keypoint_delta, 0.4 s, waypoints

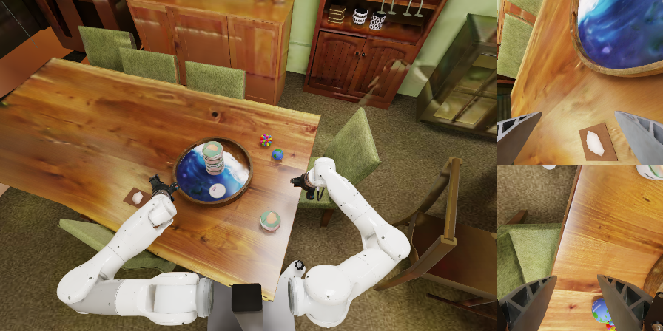R 228 1133 643, -13 93 35, -99 -14 -1, 44. L -417 1081 620, -27 61 74, 43 77 -48, 80. Camera 1259, -2 83 56, 100 2 0

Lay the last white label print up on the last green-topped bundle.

R503498501495499500504500501 L539507518448517443563539508
